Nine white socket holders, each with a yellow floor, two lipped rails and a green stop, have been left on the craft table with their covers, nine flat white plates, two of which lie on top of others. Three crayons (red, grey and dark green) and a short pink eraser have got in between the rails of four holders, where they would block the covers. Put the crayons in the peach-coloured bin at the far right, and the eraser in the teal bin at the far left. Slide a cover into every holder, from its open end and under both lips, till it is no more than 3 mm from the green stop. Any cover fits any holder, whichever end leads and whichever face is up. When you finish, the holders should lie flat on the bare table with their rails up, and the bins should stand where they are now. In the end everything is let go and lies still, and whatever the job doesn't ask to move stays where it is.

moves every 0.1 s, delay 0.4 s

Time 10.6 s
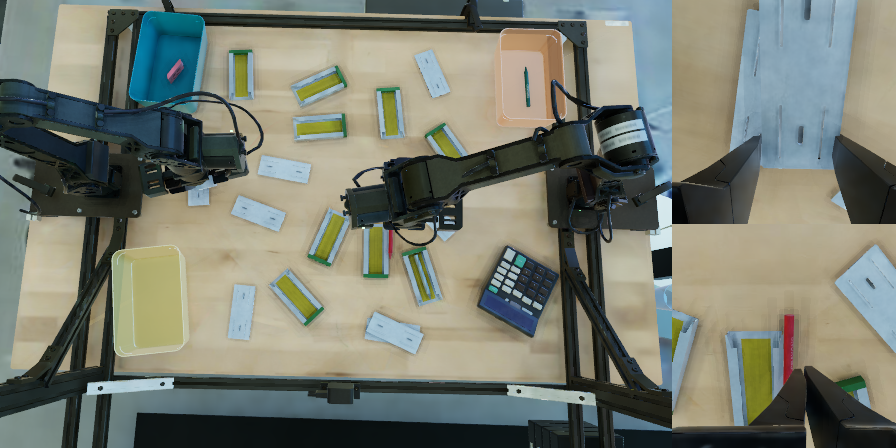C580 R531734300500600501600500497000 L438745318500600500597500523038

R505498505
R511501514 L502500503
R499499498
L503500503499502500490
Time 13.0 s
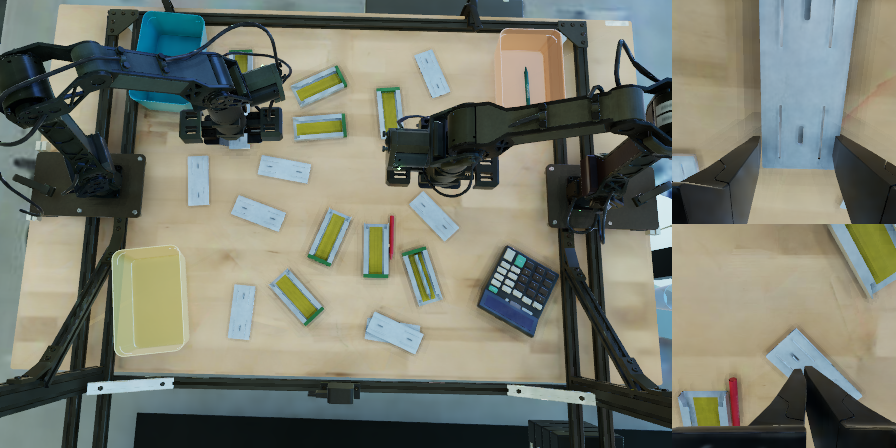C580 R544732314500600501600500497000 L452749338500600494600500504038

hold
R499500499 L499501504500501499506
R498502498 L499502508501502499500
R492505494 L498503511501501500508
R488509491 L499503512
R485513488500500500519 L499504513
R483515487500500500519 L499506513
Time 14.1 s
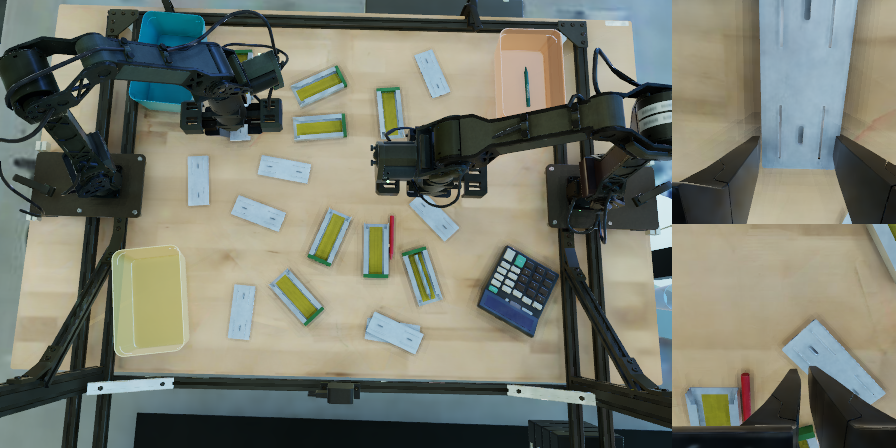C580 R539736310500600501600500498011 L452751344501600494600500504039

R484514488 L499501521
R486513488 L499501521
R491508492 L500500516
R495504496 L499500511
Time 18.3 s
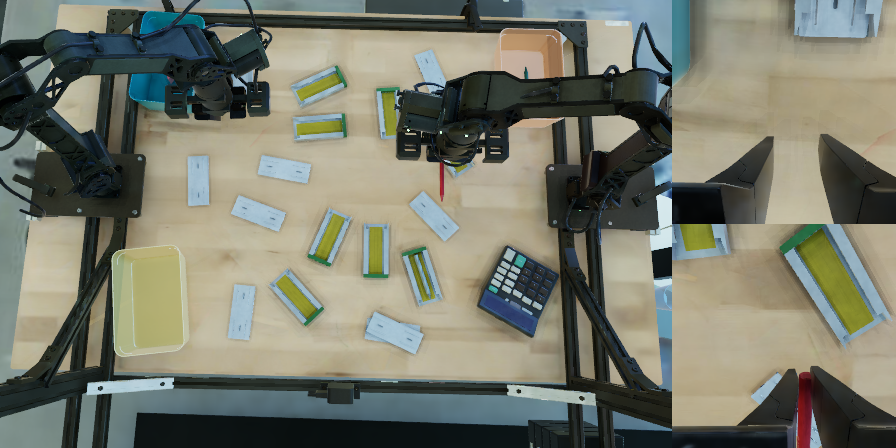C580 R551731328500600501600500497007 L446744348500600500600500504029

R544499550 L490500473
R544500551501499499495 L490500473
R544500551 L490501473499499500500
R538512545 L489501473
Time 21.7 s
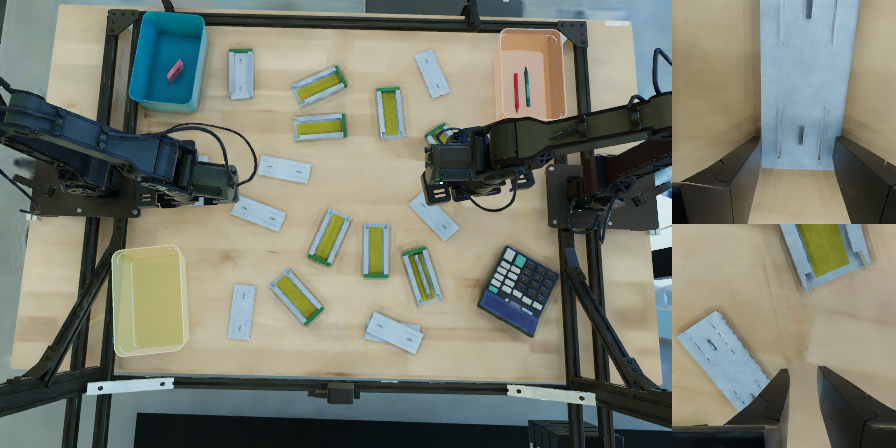C580 R559739308500600501598500520014 L432754310500600500600500507038

R482508461
R490505480
R496502494
R498500498
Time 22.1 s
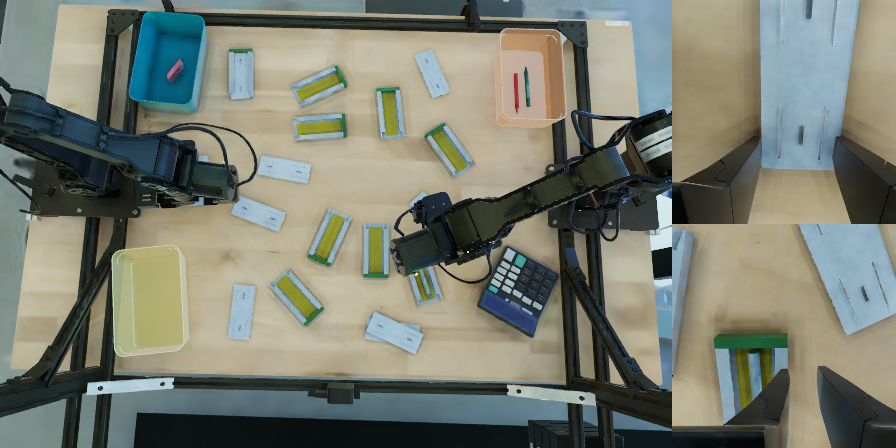C580 R546745281500600501596500528014 L432754310500600500600500507038

hold
hold
hold
R500504500 L503492506500504500490
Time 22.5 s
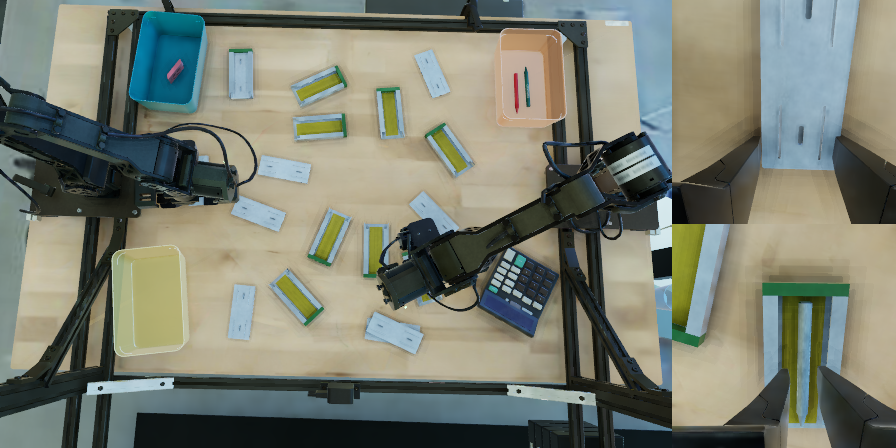C580 R542747274500600501596500530014 L432754310500600500600500507038

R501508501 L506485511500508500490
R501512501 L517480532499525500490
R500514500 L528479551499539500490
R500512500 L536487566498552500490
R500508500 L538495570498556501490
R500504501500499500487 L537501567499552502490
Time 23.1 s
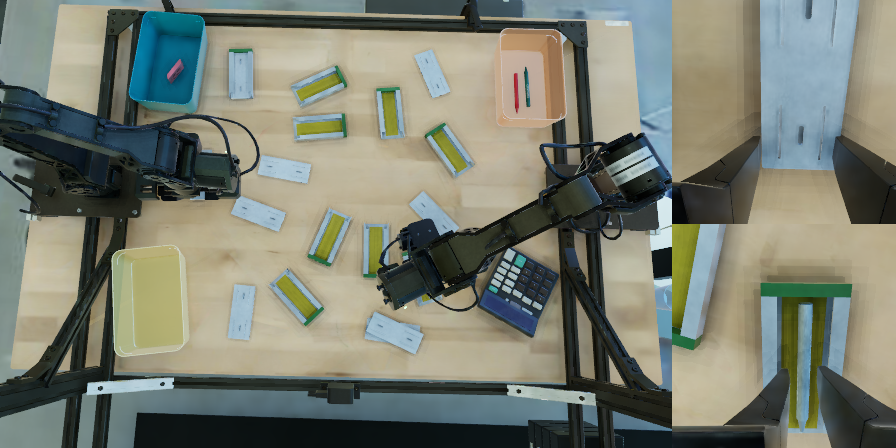C580 R542749274500600501596500530014 L434750314500600500600500499038

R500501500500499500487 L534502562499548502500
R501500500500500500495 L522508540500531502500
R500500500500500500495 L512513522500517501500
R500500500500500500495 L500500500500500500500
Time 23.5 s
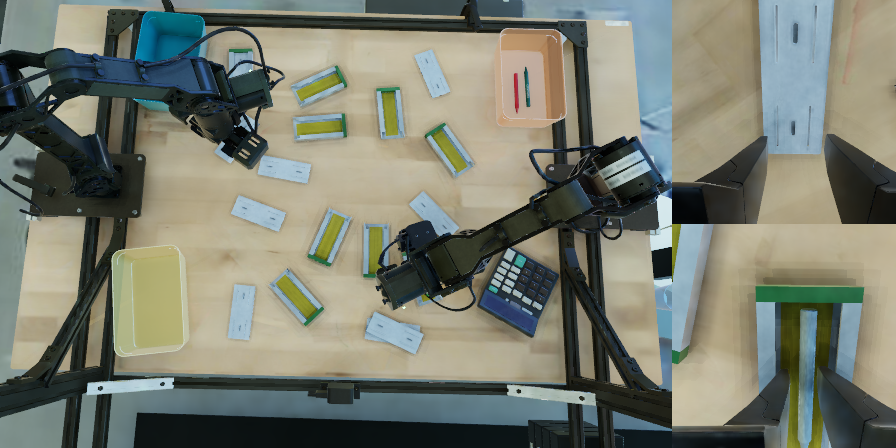C580 R542753274500600501596500530011 L448746340498600498575500434029

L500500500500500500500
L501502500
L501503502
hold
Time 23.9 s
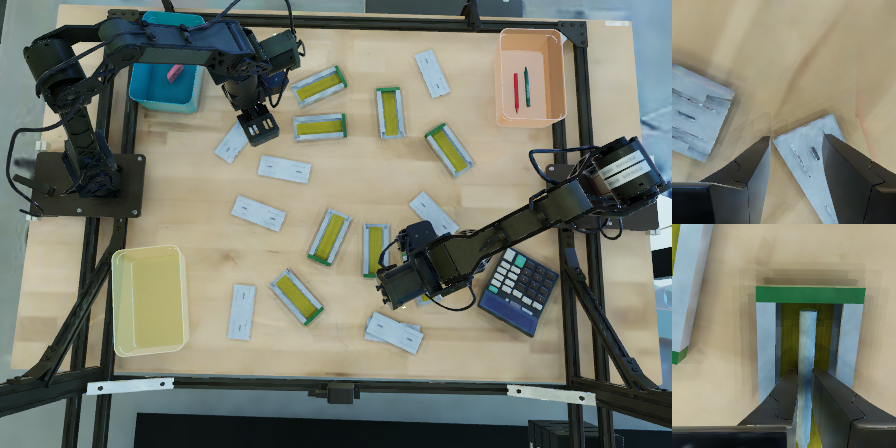C580 R542753274500600501595500530007 L456749354495600498546501411027

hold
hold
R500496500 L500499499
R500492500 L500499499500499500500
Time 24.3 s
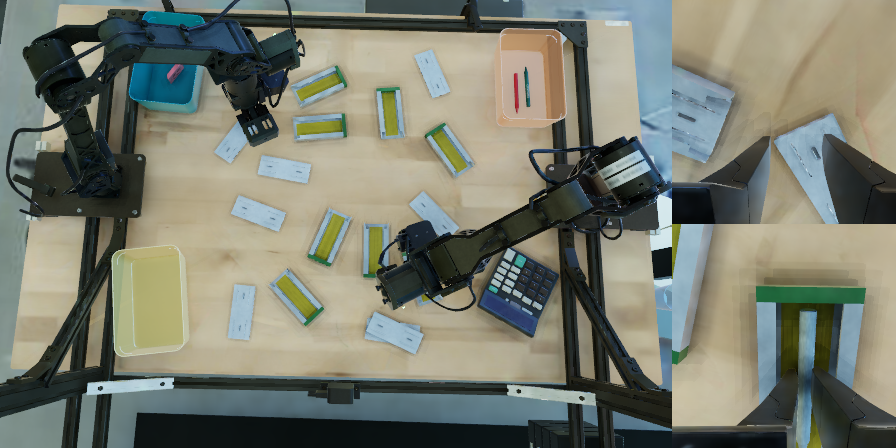C580 R542753274500600501595500530007 L455749353494600498545501411027

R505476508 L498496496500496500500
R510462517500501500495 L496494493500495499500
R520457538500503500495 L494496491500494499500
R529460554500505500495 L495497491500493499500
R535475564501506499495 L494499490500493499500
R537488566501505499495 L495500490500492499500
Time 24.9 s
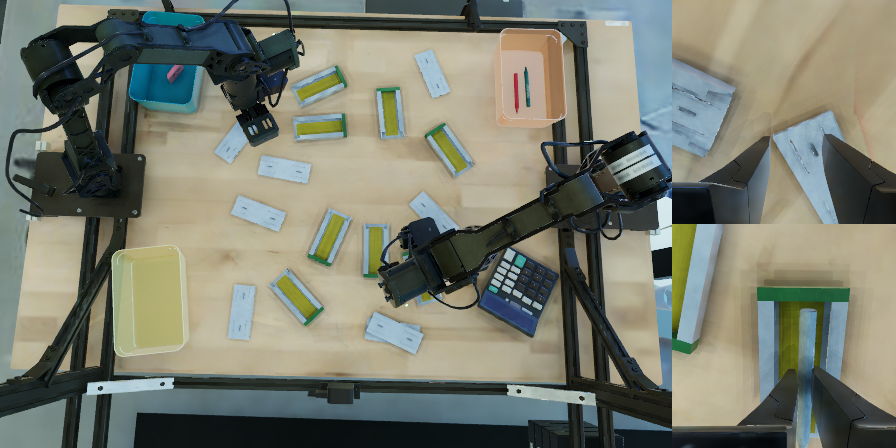C580 R543746275499600501596501530007 L455748353495600498548501412027

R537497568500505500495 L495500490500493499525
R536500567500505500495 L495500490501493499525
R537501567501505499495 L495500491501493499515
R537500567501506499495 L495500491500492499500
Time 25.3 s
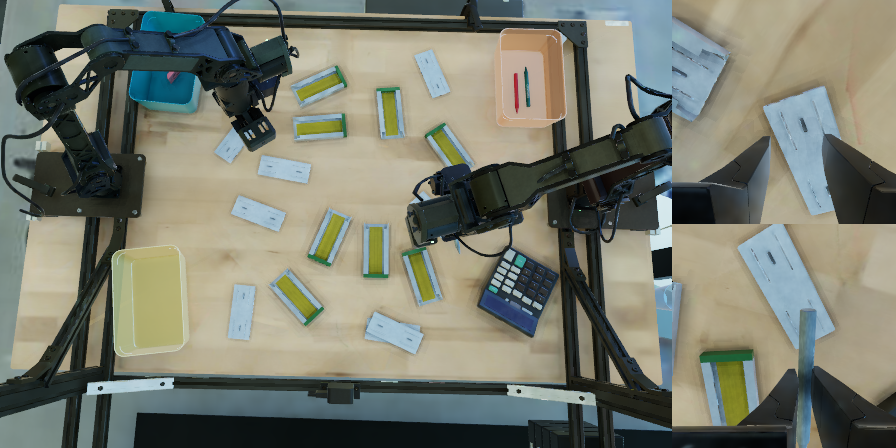C580 R555733297500600501597499523007 L453747349496600498556501417027

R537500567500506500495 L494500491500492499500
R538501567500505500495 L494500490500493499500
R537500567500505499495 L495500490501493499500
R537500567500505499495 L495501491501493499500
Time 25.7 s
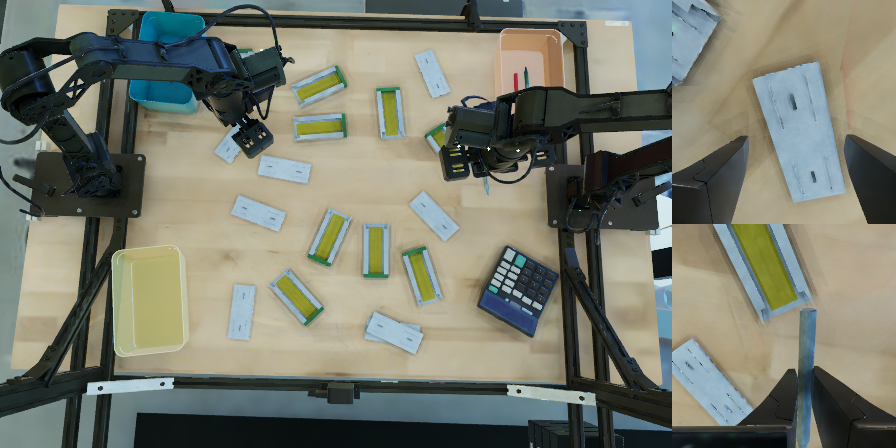C580 R569732324501600501599499515007 L451747345497600499564501423052

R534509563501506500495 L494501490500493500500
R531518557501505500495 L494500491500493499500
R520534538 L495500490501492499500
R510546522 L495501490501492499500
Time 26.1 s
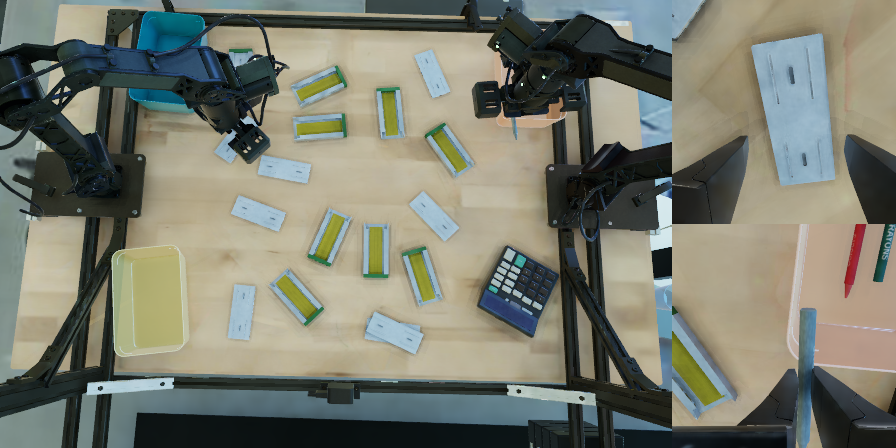C580 R585732351502600500600498508007 L448747341499600499572500430052

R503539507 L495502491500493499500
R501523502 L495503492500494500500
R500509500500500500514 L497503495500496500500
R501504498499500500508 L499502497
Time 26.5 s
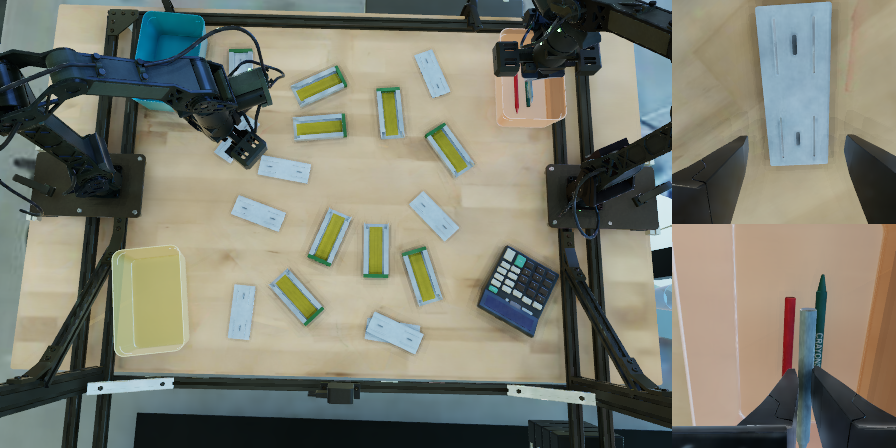C580 R595742370502600500600498502007 L446747337500600500579500438052

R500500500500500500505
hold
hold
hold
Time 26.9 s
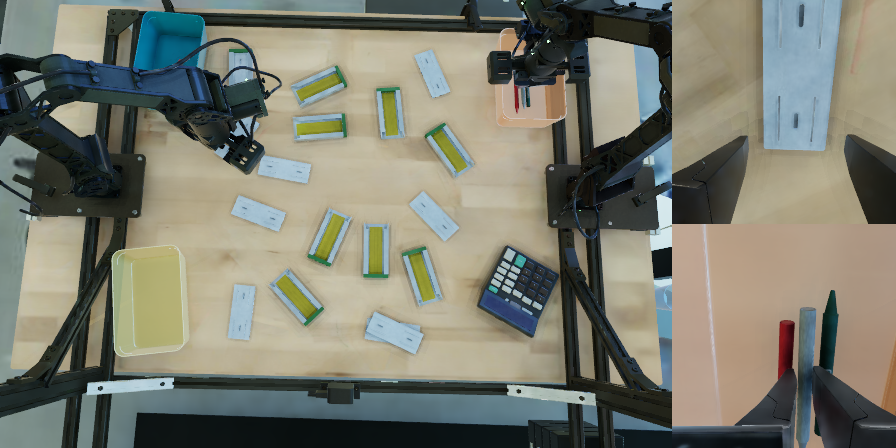C580 R596751371502600500600498501012 L445748335500600500583500444052

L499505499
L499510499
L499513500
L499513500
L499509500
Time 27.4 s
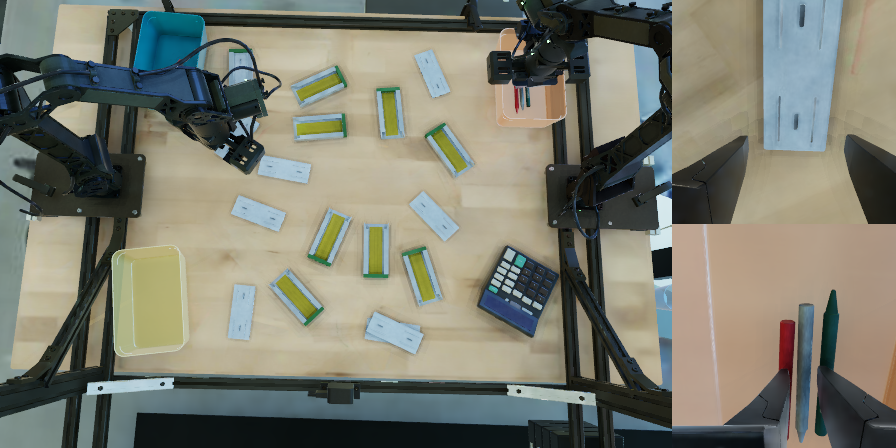C580 R596751371501600500600499502015 L445748335500600500583500444052

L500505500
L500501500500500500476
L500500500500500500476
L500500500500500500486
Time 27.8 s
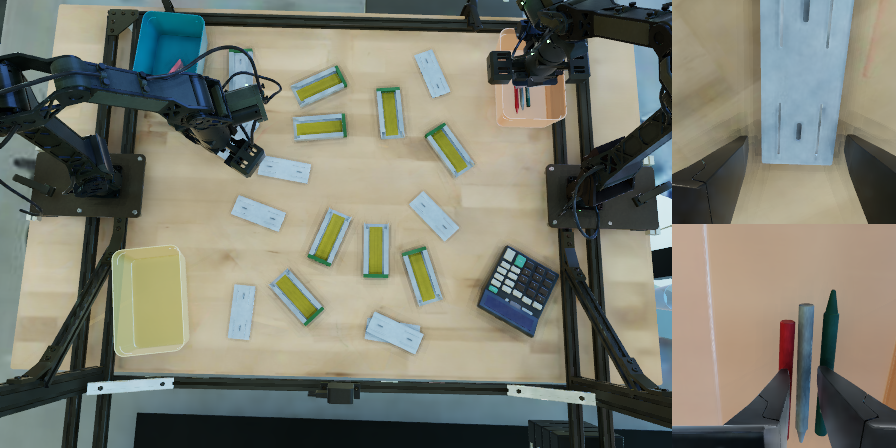C580 R596751371501600500600499502015 L444753335500600500583500444052

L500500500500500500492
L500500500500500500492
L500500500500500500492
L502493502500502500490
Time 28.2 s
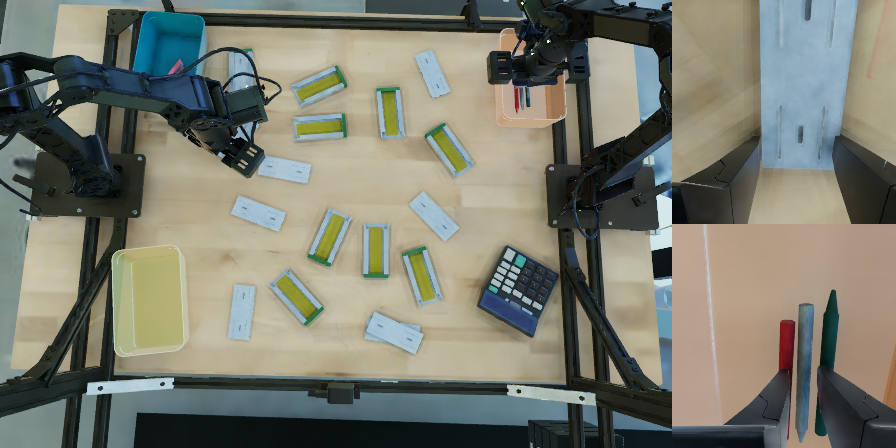C580 R596751371501600500600499502015 L444753335500600500583500444038

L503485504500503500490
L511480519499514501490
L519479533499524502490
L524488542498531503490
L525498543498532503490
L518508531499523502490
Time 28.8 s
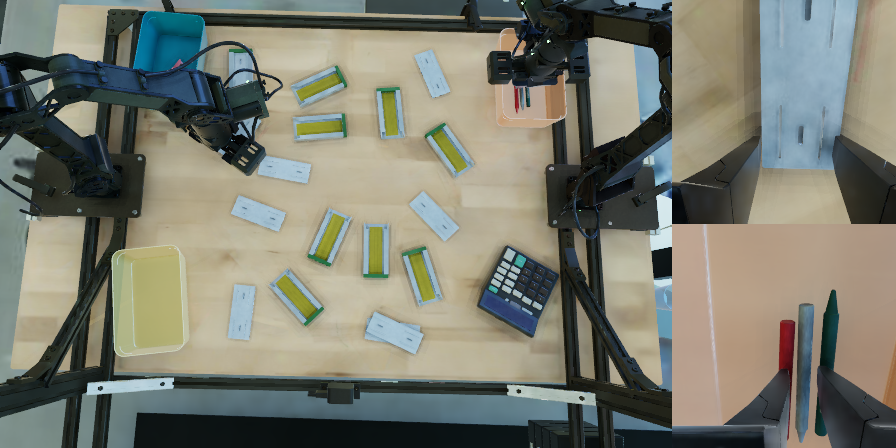C580 R596751371501600500600499502014 L445750336500600500580500440038

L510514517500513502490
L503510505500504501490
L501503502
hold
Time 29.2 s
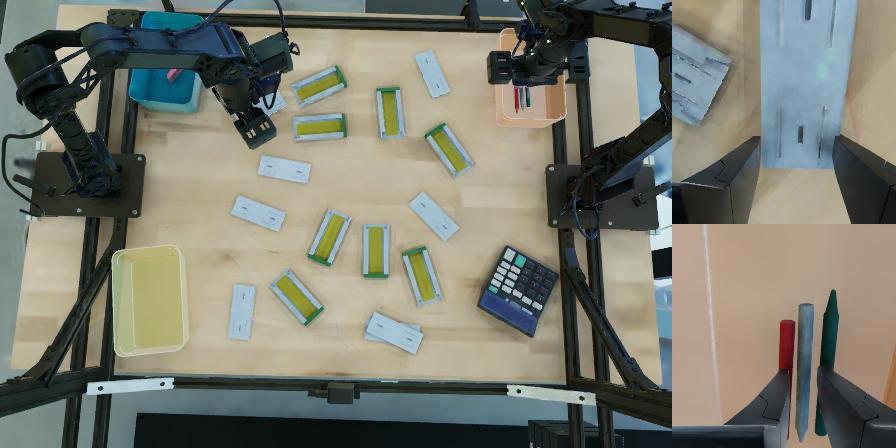C580 R596751371501600500600499502014 L454746352496600498550500414038

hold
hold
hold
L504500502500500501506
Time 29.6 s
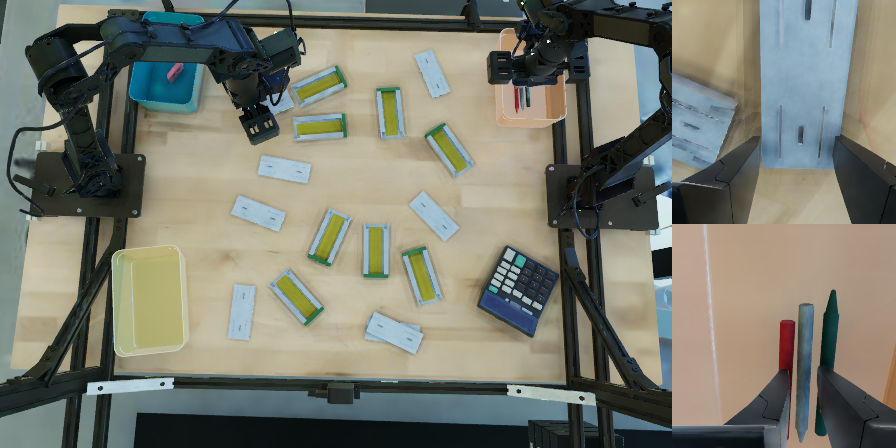C580 R596751371501600500600499502014 L456750354495600498544500410038

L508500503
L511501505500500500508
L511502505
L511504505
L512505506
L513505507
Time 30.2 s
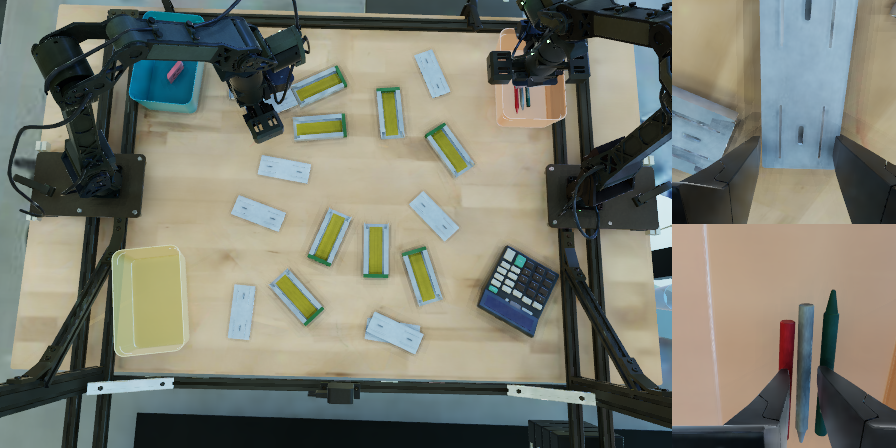C580 R596751371501600500600499502014 L458750355495600498544500410038

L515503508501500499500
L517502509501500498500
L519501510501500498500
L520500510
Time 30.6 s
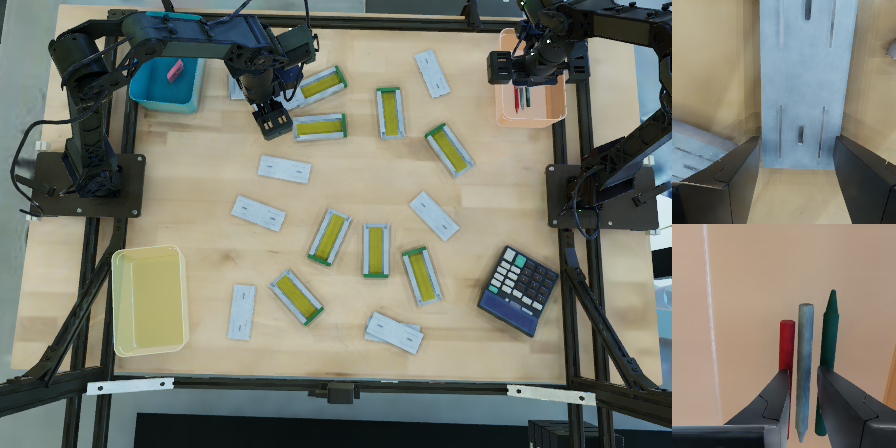C580 R596751371501600500600499502014 L463751357495600498544500410039

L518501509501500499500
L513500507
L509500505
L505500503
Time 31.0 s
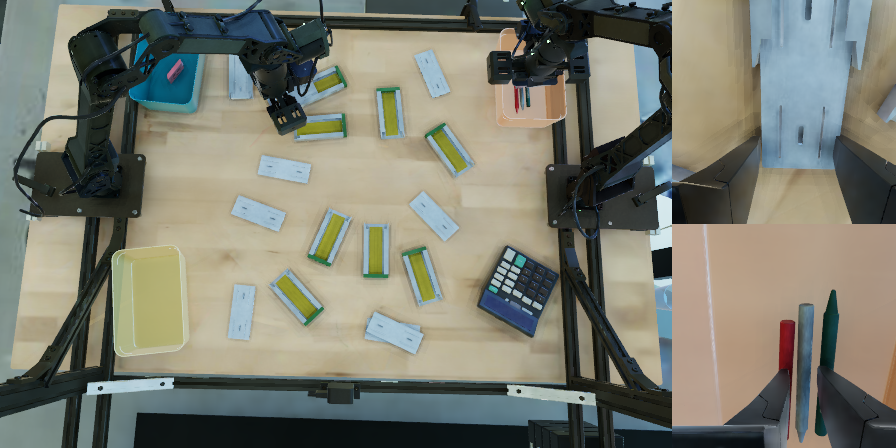C580 R596751371501600500600499502014 L470752361497600499544500410039

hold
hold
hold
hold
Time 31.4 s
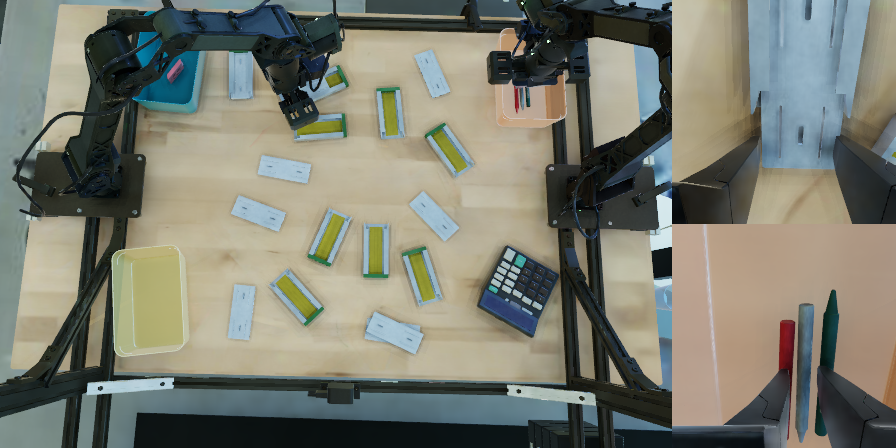C580 R596751371501600500600499502014 L475753363498600499544500410039

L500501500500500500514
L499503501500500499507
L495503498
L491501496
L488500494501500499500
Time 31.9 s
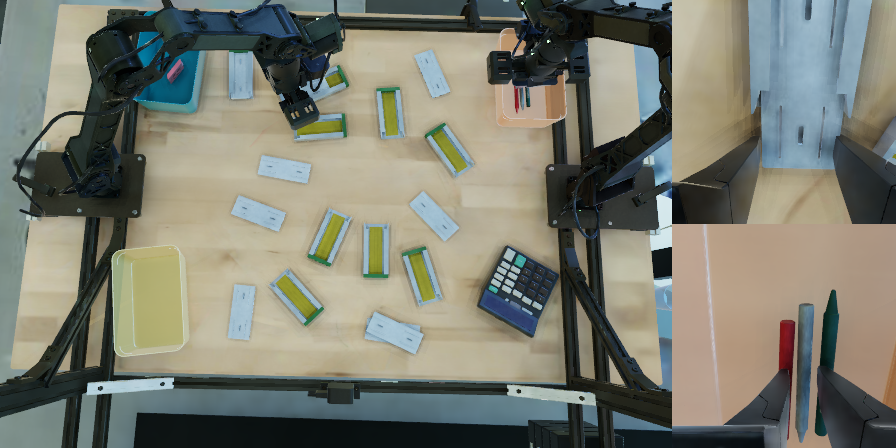C580 R596751371501600500600499502014 L475753363497600499544501410041

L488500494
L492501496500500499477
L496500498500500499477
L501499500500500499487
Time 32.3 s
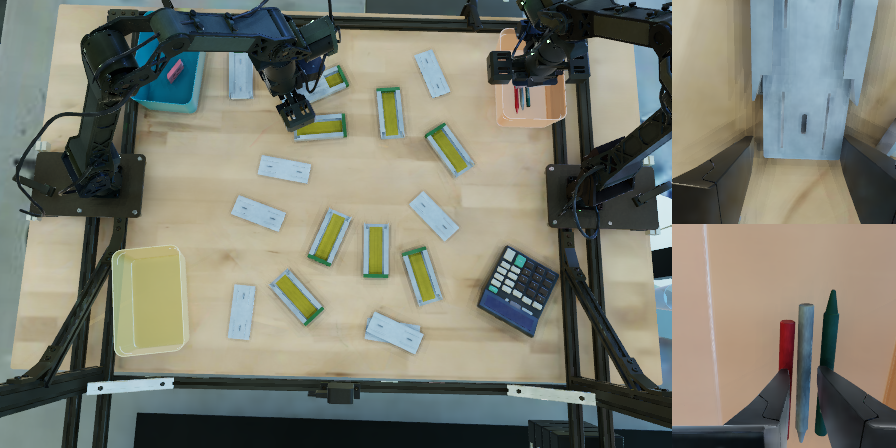C580 R596751371501600500600499502014 L472753362498600500544501410046

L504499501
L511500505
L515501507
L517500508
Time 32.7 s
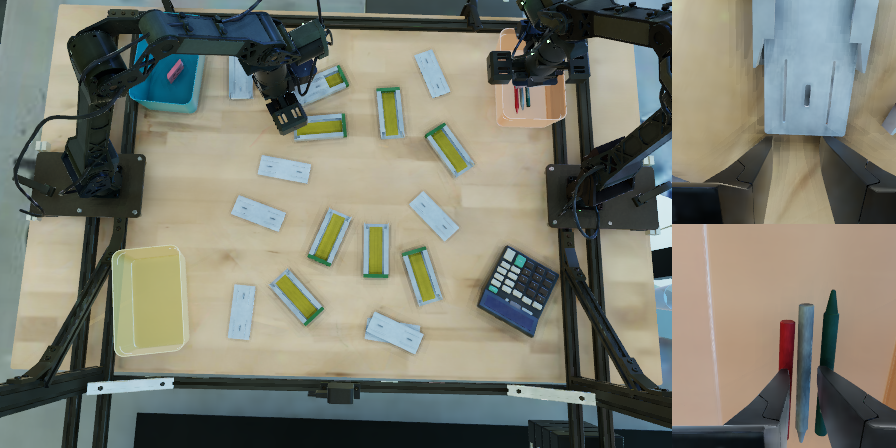C580 R596751371501600500600499502014 L470753361499600500544501410024

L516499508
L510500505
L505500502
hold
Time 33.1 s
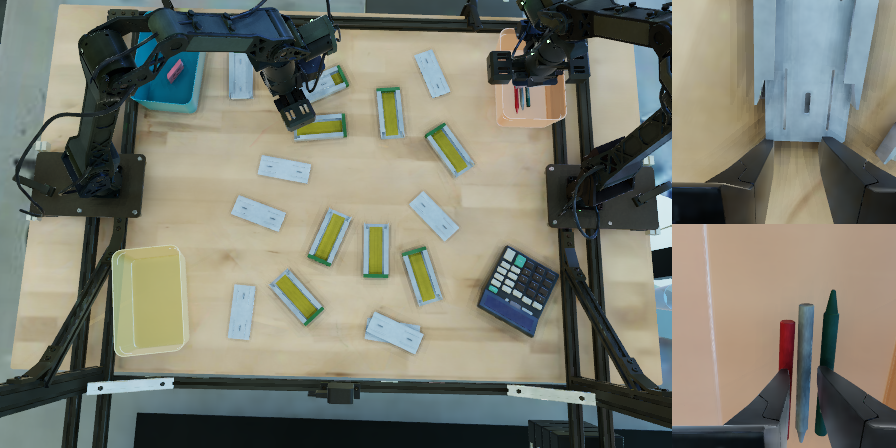C580 R596751371501600500600499502014 L473753363500600501544501410023

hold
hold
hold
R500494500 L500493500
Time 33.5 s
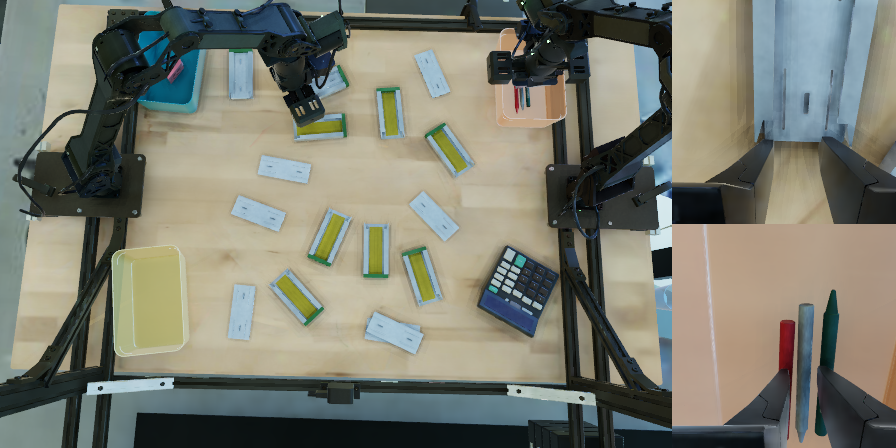C580 R596751371501600500600499502014 L478753365499600501544501410023

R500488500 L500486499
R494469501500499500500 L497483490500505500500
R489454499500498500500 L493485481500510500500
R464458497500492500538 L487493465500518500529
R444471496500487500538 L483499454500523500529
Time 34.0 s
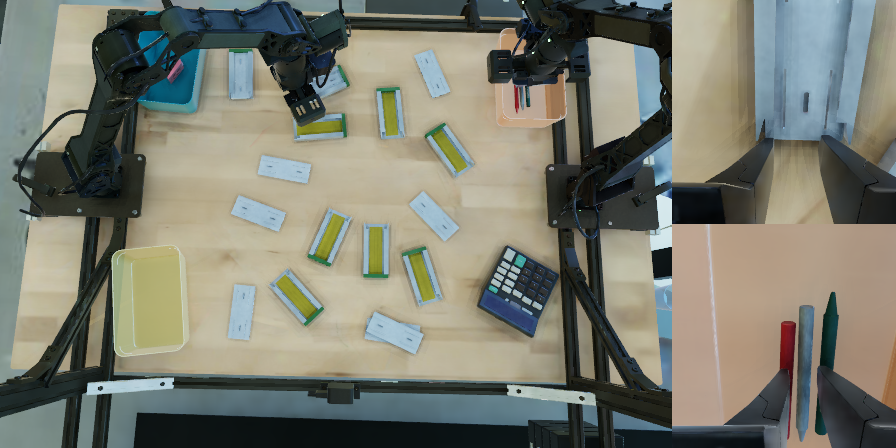C580 R596749371501600501600499502014 L478752365500600501544501410023

R428491498501483501526 L480502447500526500518
R423506497500482501507 L480501447500526500500
R433527497500484500500 L482501450500525500500
R446540498500488500500 L484501454500523500500
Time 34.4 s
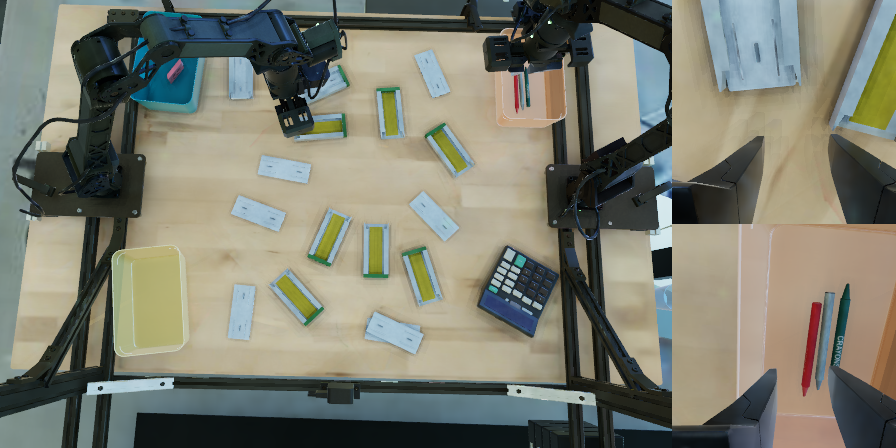C580 R586735370502600500600498509036 L474747355499600500528501404042

R472535500500494500500 L489503470500515500500
R488522501 L493505484500508500500
R498509501 L497503495
R499503500 L499501498
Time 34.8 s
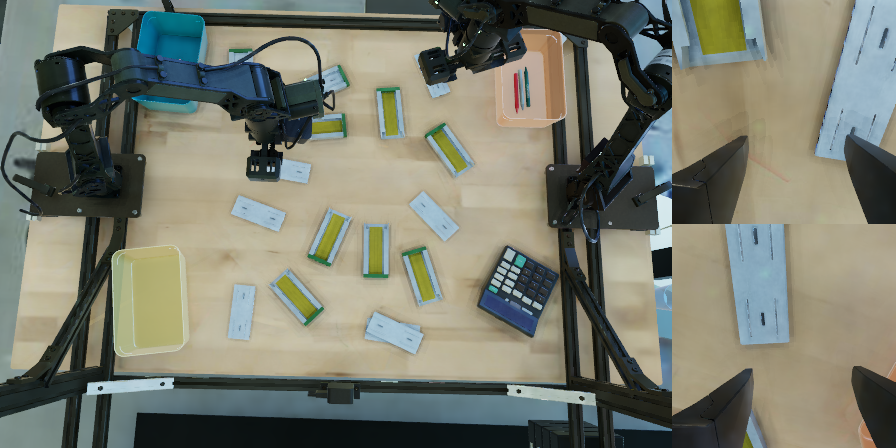C580 R559740369501600500595499532052 L467747335499600500493500400052

hold
hold
hold
R499505500 L501505500
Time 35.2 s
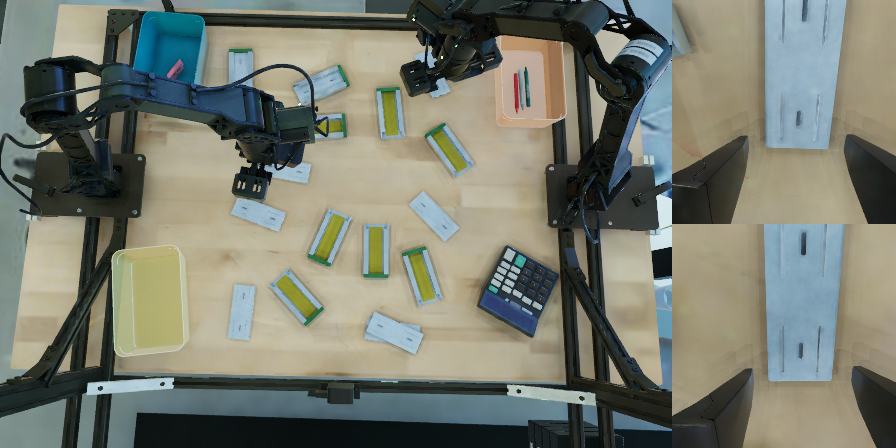C580 R554748370501600500594499535052 L464748329500600500482500402052

R499509501 L500510499
R499512501 L499513499
R499512501 L499513499499500499500
R499508500 L500509500
R500504500 L500505500
R501501500501500500476 L500502500500500500476
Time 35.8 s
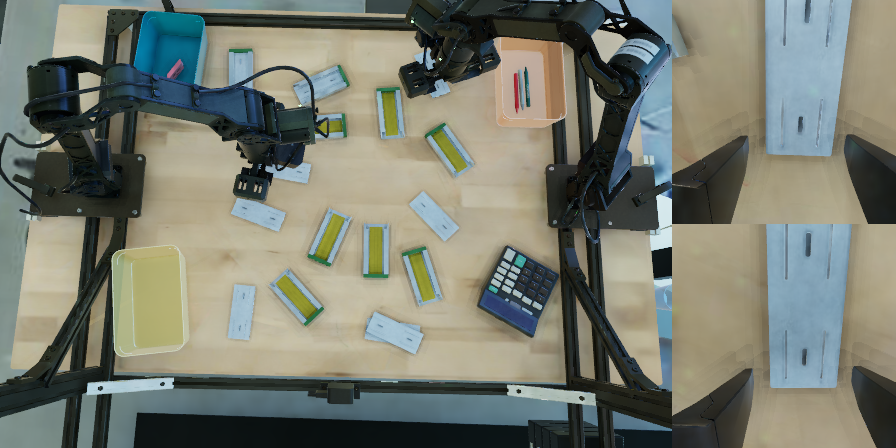C580 R553751370501600500594499535052 L464751329500600500482500402052

R500501500500500500476 L499501500500500501476
R500500500500500500486 L500500500500500501486
R500499500500500500492 L500500500500500500492
R500500500500500500492 L500500499500500500492
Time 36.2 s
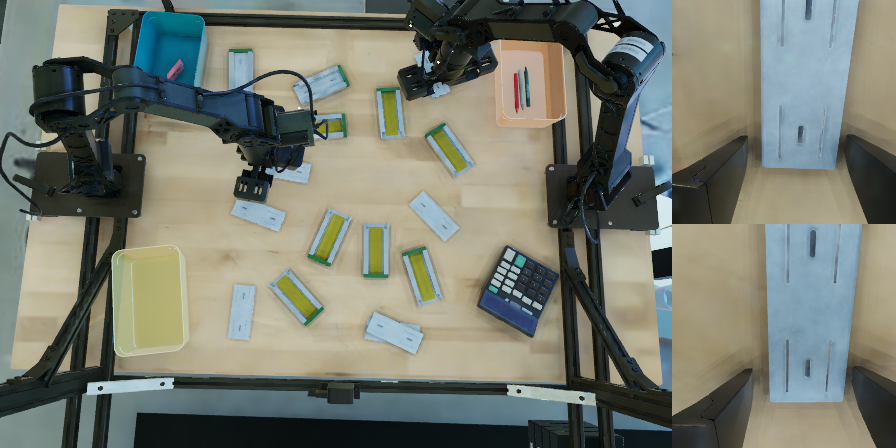C580 R553753370501600501594499535048 L464754328501600500482500402047

R500500500500500500492 L499500500500500500491
hold
hold
R499496499500498500490 L499499501
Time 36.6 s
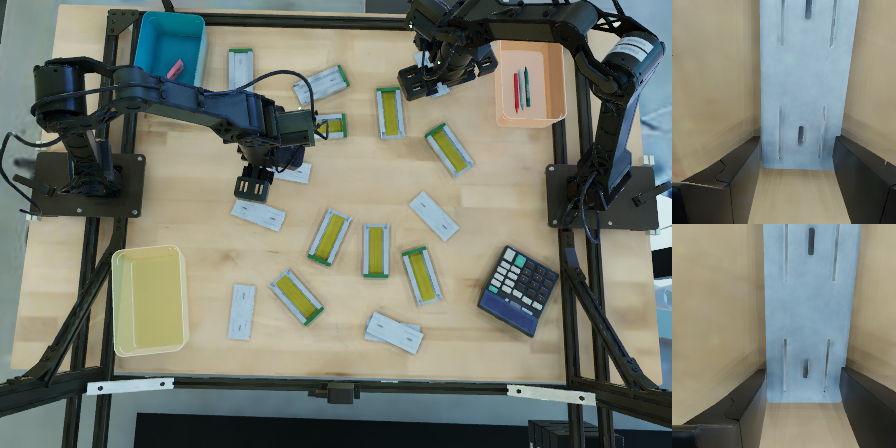C580 R553754370501600501594499535038 L464754328500600500482500402038

R499491497500496500490 L499498502
R493483490500482499490 L497495505500498501490
R487477483500470499490 L495493507500496501490
R482484475500458499490 L495490509500495501490
R481493472500453498490 L494490510500495501490
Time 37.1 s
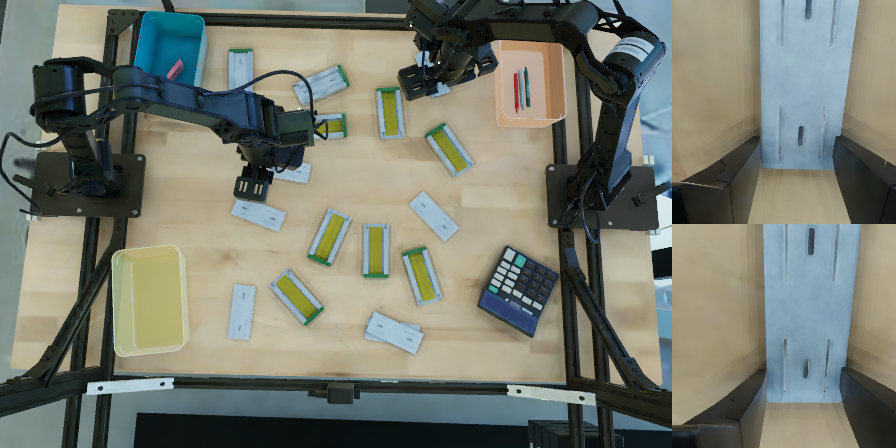C580 R553753370501600501593499536038 L464753329500600500482500402038

R479499471500450498490 L493489511500495501490
R479500471500449498490 L493489511500495501490
R479500472500449498490 L494491510501495500490
R478499471501450498490 L494493510501495500490
